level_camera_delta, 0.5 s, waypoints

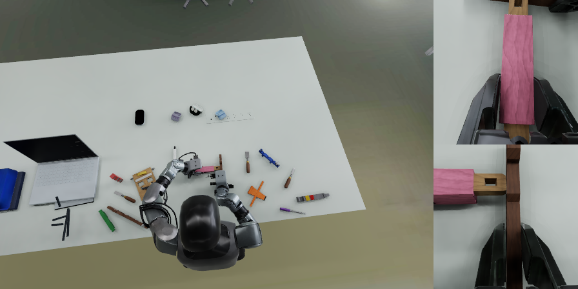R 24 1073 253, 1 69 72, 100 -6 5, 12. L -83 1073 290, 70 71 8, 12 -1 -99, 28. Camera 1083, 0 93 38, 100 0 0

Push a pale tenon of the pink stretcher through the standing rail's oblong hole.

R471500495498493507488 L497506497498499502472
